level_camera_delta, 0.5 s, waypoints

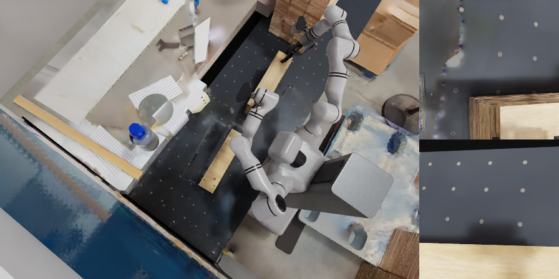R 424 1140 761, -39 92 -3, 42 21 88, 62. L 256 1143 486, 11 94 32, 49 -33 81, 62. Camera 1306, 0 97 24, 100 0 0

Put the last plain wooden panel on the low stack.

R508516506497500500500 L504512494499500500500
